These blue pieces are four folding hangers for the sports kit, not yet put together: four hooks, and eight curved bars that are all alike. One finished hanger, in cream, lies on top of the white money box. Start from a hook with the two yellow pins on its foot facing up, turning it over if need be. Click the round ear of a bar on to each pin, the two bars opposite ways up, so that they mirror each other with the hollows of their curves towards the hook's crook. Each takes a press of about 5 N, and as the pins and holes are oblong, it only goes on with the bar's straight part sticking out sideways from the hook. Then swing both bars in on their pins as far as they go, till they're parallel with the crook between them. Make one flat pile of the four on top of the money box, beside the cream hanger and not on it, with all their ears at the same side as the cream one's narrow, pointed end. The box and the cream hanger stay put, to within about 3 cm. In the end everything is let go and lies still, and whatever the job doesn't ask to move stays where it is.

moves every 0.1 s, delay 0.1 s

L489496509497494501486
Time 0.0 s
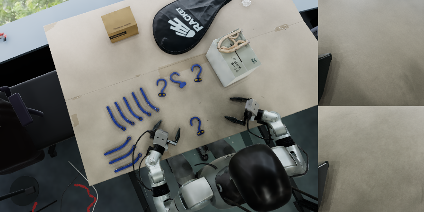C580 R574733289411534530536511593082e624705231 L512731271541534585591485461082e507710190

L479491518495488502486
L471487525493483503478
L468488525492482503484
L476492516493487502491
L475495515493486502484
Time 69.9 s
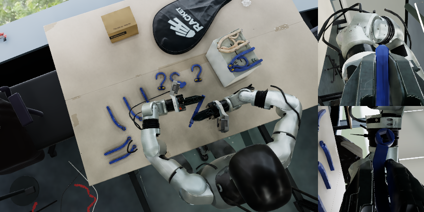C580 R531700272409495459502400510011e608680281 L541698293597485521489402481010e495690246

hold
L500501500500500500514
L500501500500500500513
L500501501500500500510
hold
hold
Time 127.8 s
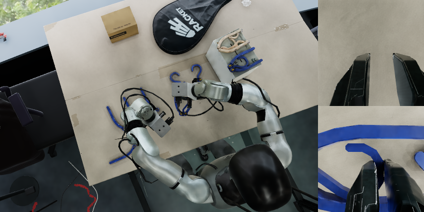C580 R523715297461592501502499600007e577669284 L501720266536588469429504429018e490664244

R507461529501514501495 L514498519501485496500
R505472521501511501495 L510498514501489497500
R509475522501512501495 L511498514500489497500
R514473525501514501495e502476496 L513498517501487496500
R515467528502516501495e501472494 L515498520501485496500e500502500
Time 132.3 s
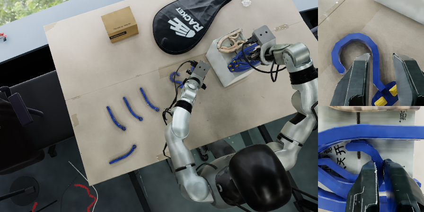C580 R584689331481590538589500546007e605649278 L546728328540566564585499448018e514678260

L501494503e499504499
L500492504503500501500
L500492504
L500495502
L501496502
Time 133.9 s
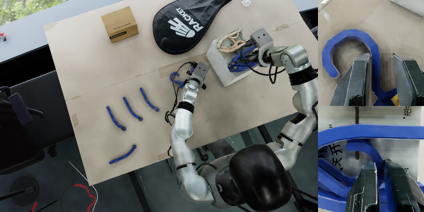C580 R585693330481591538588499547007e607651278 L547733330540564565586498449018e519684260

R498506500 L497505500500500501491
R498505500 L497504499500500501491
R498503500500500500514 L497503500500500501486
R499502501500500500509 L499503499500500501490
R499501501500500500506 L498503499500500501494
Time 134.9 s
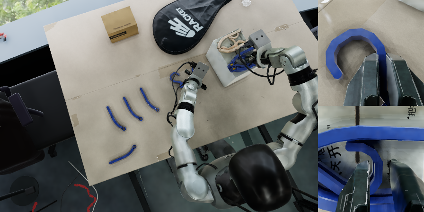C580 R584695331481590538588499547016e608652279 L547734331540564566586499448006e519685260

R500496500 L499488499
R500492500 L499475499
R501483500 L496474486500502498494
R502476500 L496477475501504497494
R505482500 L507486474501506495494
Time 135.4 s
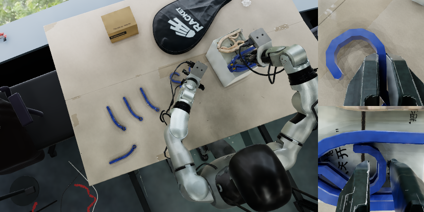C580 R583691331479590538588500548016e606651279 L541730328536567565586502450006e512680259

R506492500 L504488474502505496494
R506499500 L502488471502505496494
R504500500 L492485467503504496494
R503499500 L502487478502504496494e478500483
R502499500 L501489477502505496494e480502481
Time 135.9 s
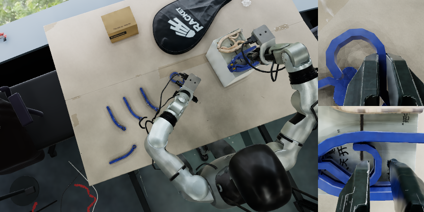C580 R584688331479590538588500548016e604649278 L536729314539568562584501446006e496677251

R502499500 L497488475504505497494
L489486469505505497494
L502486479505506496494
L500488479504505497494
L498493474503506497494
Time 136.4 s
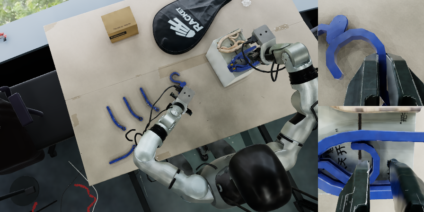C580 R584688331480590538588499547016e604648278 L531728301543568560582500442006e487677241

L488495467503505497494
L497493478504505497494
L499494481504505497494
L501495481504505497494
L496497480503504498494
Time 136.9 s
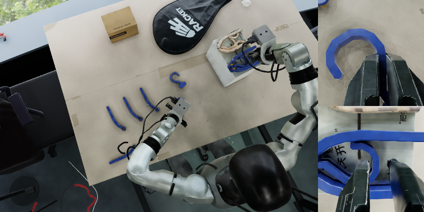C580 R584688331481590538588499547016e604648278 L526730289546567558579499439006e482675231

L499496484503504498494
L503494491503504498494
L504498498503503498494
L506502502503502498494
L505504503503501498494
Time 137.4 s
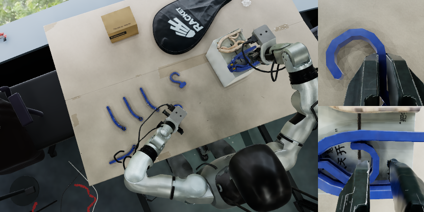C580 R584688331481590538588499547016e604648278 L524731283548567557577499436006e481674225

L503502503503501498494
L502501504503501498494
L503502504503501498494
L504501504503501498494
L504500503
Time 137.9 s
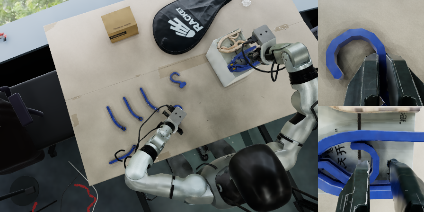C580 R584688331481590538588499547016e604648278 L524734283548566558577499436006e481677226

Re499495498 L503501502
Re499495498 L502500501501500499514
L502500500500500499510
R500503499 L502500500500500499506
L503499499
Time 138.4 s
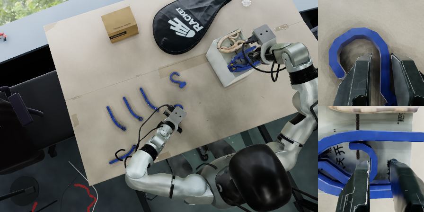C580 R585688331481590538588498547016e604647278 L524735284548565559577500437016e481677227

L503499499
L503499499
L503499500
L502499500
hold
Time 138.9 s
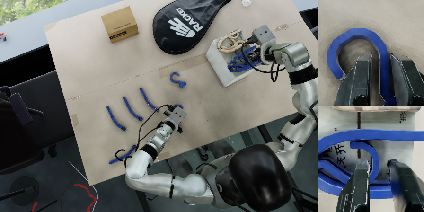C580 R584688331481591538588499547016e604647278 L524735284549565559577500436015e481677226

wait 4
L501499501501501501500
L501494501
L501490501
L499482502
L498475504
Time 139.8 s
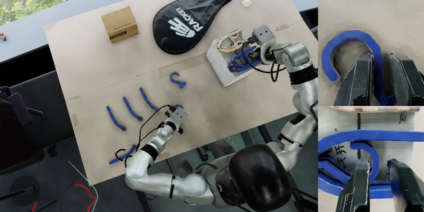C580 R584688331481590538588499547015e604647278 L525734283549566557576500435015e481677226

L487477510502490499510
L477483516501482499510
L469487522502477500506
L467488524502476500500
L463489525502474500500
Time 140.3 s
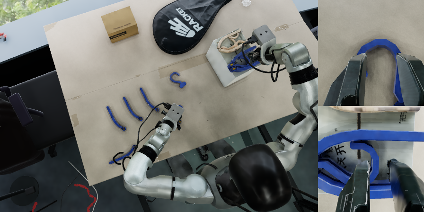C580 R584688331481590538588499547015e604647278 L519727287539565565586499449024e481673225

L462489525502474500500
L462490525502474501500
L463491524502474501500
L463492524503474501500
L462492524503474501500
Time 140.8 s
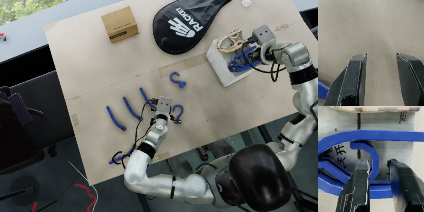C580 R584688331481590538588499547015e604647278 L505726295513566574598500482024e481674226

L462491525503474501500e503511509
L461492524503473501500e504514510
L462491524504475501500
L465490521504478501500
L468493516503481501500
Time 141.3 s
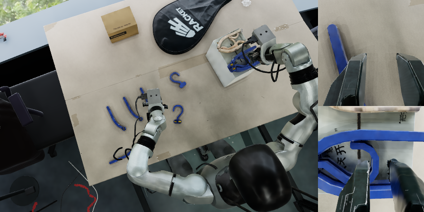C580 R584688331481590538588499547015e604647278 L492727303487566574599500517024e483679231

L478492512503487501500
L482491511503489501500e503509504
L483490511504490501500e503511503
L484491511503491501500
L481488511504491503500
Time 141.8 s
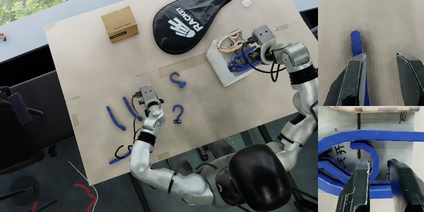C580 R584688331481590538588499547015e604647278 L486729307476567570595499533024e484683234

L483491509503492503500
L484490509503492502500
L485490509503492502500e504509504
L488490508504494501500e504510503
L490488508504496502500
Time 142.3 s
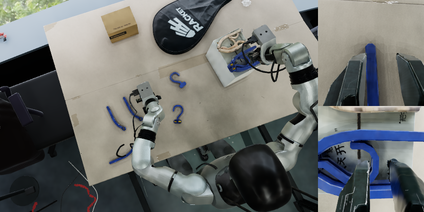C580 R584688331481590538588499547015e604647278 L483729309470567568591500541024e486685236

L489487505503497503500
L493490504503498502500
L494490505503498502500
L493490505503498502500
L494492503502498502500
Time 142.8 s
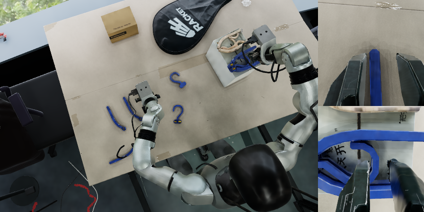C580 R584688331481590538588499547015e604647278 L481728309468566568590500543024e486687236

L497495502
L498497501
L499497501
hold
hold
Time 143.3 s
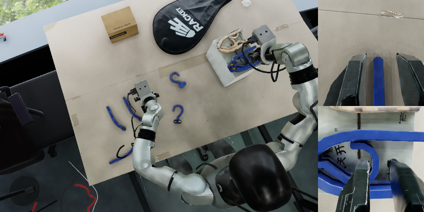C580 R584688331481590538588499547015e604647278 L480726310466565568590501544024e486686236

hold
hold
R495497495506495501510 L500511499
R490494490513490502510 L500522499
R481492485517485503506 L499526499
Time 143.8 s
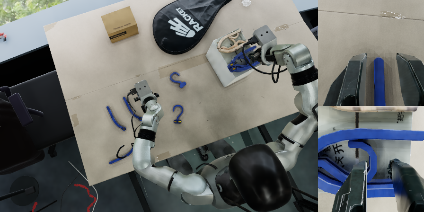C580 R585687330480589542587497548022e607647276 L480727310466564569590500544024e487687236

R477493483518483502500 L501526499
R476492483519483502500 L499517499
R478494483519484502500 L500512498e505511499
R476494483519483503500 L500508498499500500488e503510498
R479494484519484503500 L501506498499500500488
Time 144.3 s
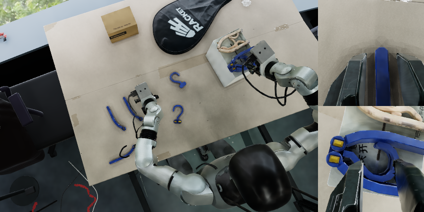C580 R579685323466574558575485564025e621650268 L480734310466564569590500545022e488691236

R480493486520484502500 L500503499499500500480
R480493485521484502500 L501504498499500500486
R481494485521484502500 L502503498499500499491
R481494484521484502500 L501502498499500499491
R481496484520484501500 L502490498499500499491
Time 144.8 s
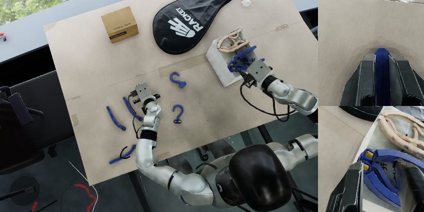C580 R572682317450554567561467572025e628653259 L479734310465564569589500545010e489692236

R482497484520484501500 L502477499
R482498484519484502500 L506479500500506493491
R483499484519484502500 L509486501501511486491
R483500483520484502500 L512492499501514482491
R484500482520485502500 L515491499501515481491e496497494
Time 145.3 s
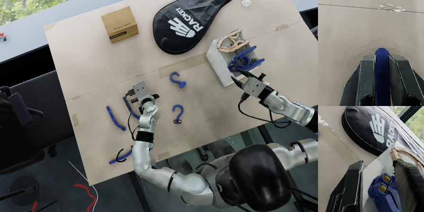C580 R565681310433533567546448572025e631655255 L480729310475567570592494538010e486688234

R484501482520485502500 L518488499501515481491e498499496
R484502482520485502500 L519488498501515481491
R484504481519484502500 L519486497501514481491
R485505481519484502500 L520485497501514481491
R485505481519485502500 L523482497501514481491
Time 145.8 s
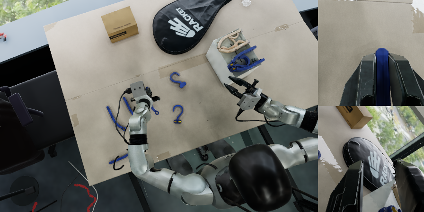C580 R558681304419512557534429562025e630656257 L488724309511568573593467517010e485686233

R485506480519485502500 L525482496501514481491
R487507481518485502500 L526482495501514481491
R487508481518485501500 L528483494500515481491
R487509481518485501500 L529482494500515481491e504498510
R487510480519486502500e494517515 L532483494500515481491e506500511
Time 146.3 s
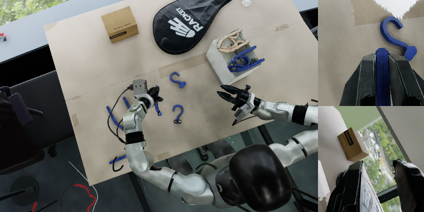C580 R551683296408495538524414545025e627660265 L499716308544559568582443497010e485682236

R488511481519486502500e494519514 L532480494501514481491
R486505482521486504500 L532477494501514481491
R485501483522485504500 L535476494501515481491
R487508482520486503500 L537478493500515481491
R489511483519486502500 L537479493500515481491
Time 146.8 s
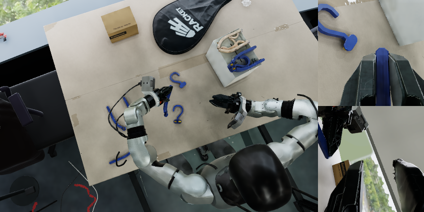C580 R545687288402484514519405524025e623666272 L513707305572542556561423480010e488682240

R489512483519487502500 L538479493500515481491
R488513483519487502500 L540479493501515482491
R488513483518487502500 L539479492501515482491
R493509489512491502500 L527484494500510487491
R494509490511492502500 L524485495500509488491
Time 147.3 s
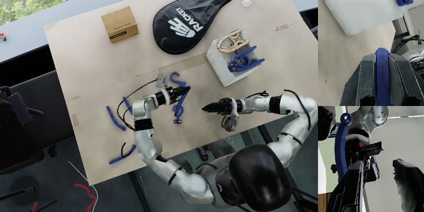C580 R539693281402482488518402501025e617672277 L529700303590521539533411469010e492682246

R494507490511492502500 L525485495500509488491
R493508489511492502500 L528484495501510487491
R496505493507495502500 L518488497501506491491
R498501496503497502500 L515489497501505493491
L514489497501505493491
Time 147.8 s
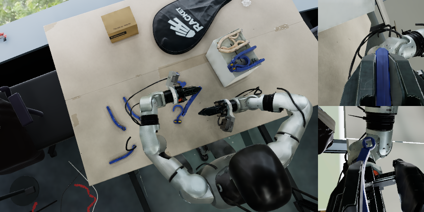C580 R537696277405483475520403489025e613675279 L538696301595508528518407467010e495683249

L516488497501505492491
R499498498 L514489498501505493491
R499498498 L512490498500504494491
R499498498 L511491498500504495491
L510493498500503495491
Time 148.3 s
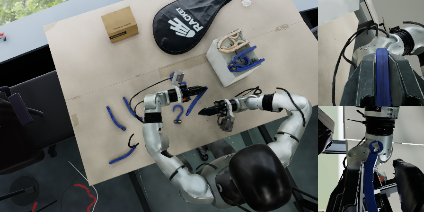C580 R537696277405482475521403488025e613675280 L543693300597501523510407465010e497684251

L510492498501504494491
L509492498501503495491
L505495499500502497491
L503496499
L503496499
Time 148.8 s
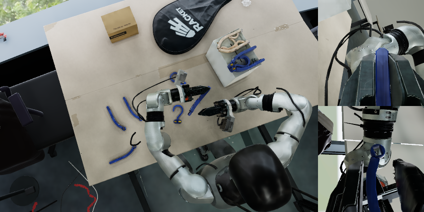C580 R537696277405482474522403489025e613675280 L546692300598497521505406465010e499684252

L503496498
L503496498
L503496499
L502497499
L501498499
hold
